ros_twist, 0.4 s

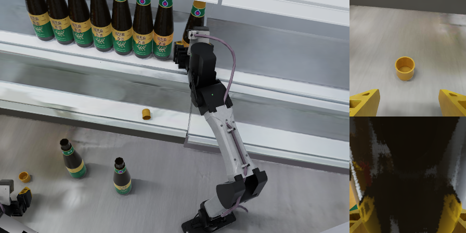R 437 -296 484, 92 -34 -18, -35 -94 0, 59. L 359 364 73, 81 -37 -45, -40 -92 2, 59. Camera -130 81 1108, 46 -30 -84, -41 -91 10

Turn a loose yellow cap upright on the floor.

right_twist: {linear: {x: 0.001, y: -0.002, z: -0.003}, angular: {x: 0.01, y: -0.01, z: -0.01}}
right_gripper: {position: 0.078}
left_twist: {linear: {x: 0.000, y: 0.000, z: 0.000}, angular: {x: 0.00, y: 0.00, z: 0.00}}
left_gripper: {position: 0.060}
